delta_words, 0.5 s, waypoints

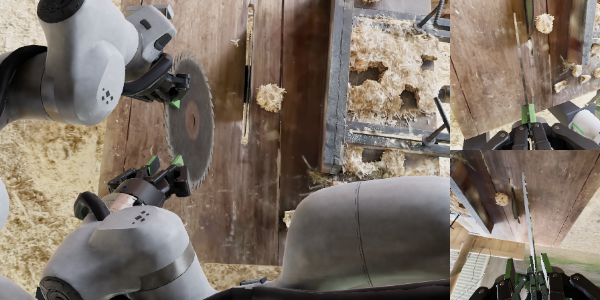R -99 883 229, 26 71 66, -95 30 5, 41. L -95 914 355, 32 95 -2, 95 -32 -5, 4. Camera 1215, 0 96 28, 100 0 0

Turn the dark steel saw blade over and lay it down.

R right 0 close 1 L right 7 up 7 near 13 tipleft 1 close 4
